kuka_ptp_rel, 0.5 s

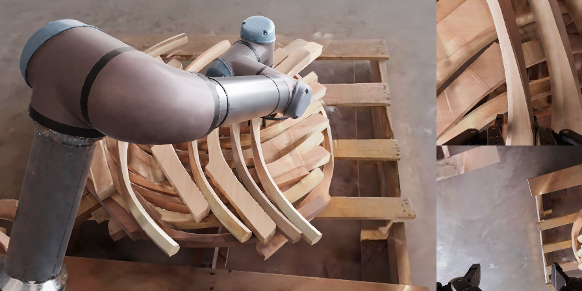R joints 45 -127 110 -94 -71 -42, 372 -362 642, 47 0 -88, -2 100 -2, 87. L joints 75 -49 86 -127 -90 -28, 702 256 205, 0 0 -100, -24 97 0, 35. Camera 6 13 1077, 53 28 -80, 39 -92 -7

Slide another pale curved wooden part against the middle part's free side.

L: PTP_REL {A1 0.04, A2 -2.65, A3 -1.67, A4 4.67, A5 -0.06, A6 0.10}
L: GRIP(52.8)
